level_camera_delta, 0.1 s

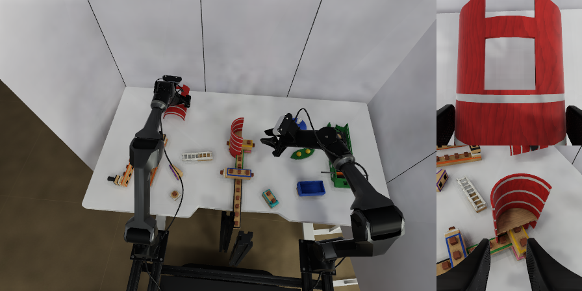R 173 779 477, -70 59 40, 47 -4 88, 30. L -182 933 750, 6 90 43, 99 0 -12, 94. Camera 993, 1 87 49, 100 -1 0

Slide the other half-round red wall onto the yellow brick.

R481503500520469466499 L533449492505492489459
